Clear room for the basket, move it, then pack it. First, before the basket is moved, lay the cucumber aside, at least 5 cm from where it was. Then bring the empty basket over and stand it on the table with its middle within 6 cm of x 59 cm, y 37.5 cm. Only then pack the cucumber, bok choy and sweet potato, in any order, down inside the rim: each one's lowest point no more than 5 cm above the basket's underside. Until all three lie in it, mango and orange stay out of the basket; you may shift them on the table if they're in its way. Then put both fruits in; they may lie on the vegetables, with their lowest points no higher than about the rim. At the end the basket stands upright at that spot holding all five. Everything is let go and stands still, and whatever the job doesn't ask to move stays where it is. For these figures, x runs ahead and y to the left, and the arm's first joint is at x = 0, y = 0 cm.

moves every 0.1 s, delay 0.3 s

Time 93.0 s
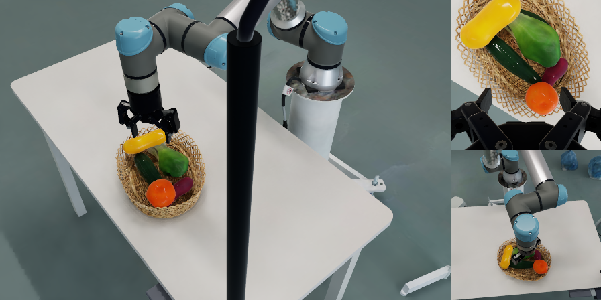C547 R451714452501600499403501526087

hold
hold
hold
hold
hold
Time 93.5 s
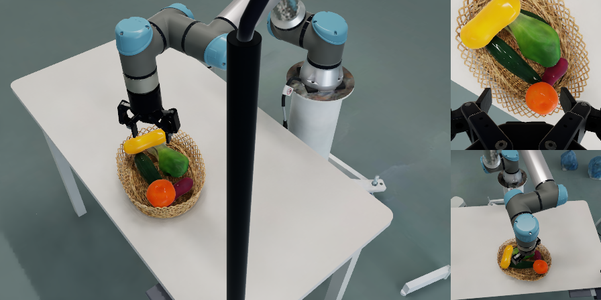C547 R451714452501600499403501526087

hold
hold
hold
hold
hold
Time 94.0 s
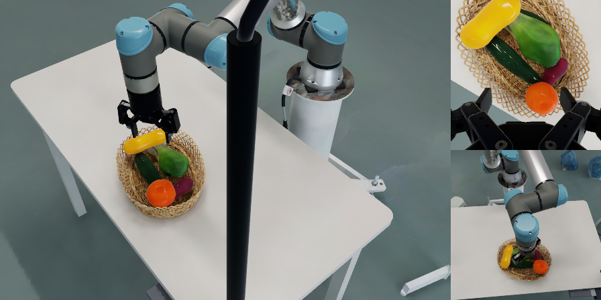C547 R451714452501600499403501526087

done
